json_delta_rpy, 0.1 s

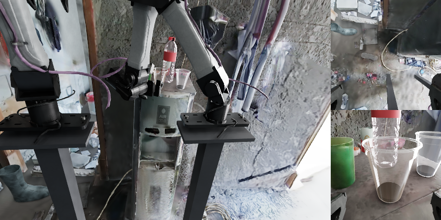R 325 -67 43, 82 -57 -4, -57 -82 -1, 90. L 276 278 305, 45 0 -89, 3 -100 1, 90. Camera -415 -1 286, 88 -16 -46, -14 -99 7

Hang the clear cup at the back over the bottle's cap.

{"right": {"position": {"x": 4.2, "y": -3.8, "z": 0.8}, "rotation": {"roll": -0.4, "pitch": 0.0, "yaw": -1.3}}}
